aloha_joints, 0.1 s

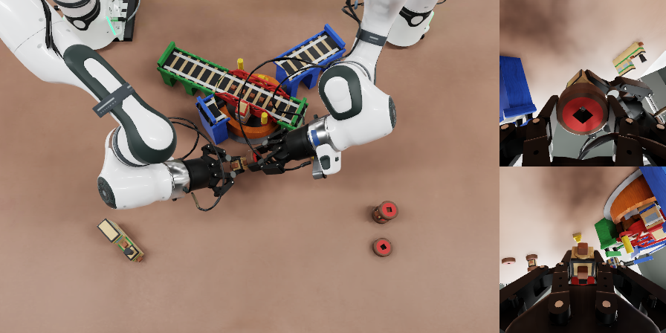R joints 7 48 27 -85 41 121 83, 537 -26 147, -37 72 -59, -93 -27 26, 32. L joints -56 30 23 -109 -95 134 -32, 532 23 179, 7 -81 -58, 91 -18 37, 52. Camera 859 22 1059, -33 -1 -94, 0 100 -1
[-0.984, 0.521, 0.398, -1.906, -1.665, 2.339, -0.559, 0.59, 0.131, 0.834, 0.472, -1.487, 0.723, 2.119, 1.444, 0.36]

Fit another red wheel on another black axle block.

[-0.985, 0.521, 0.398, -1.906, -1.665, 2.340, -0.559, 0.13, 0.141, 0.828, 0.472, -1.475, 0.719, 2.115, 1.479, 0.00]
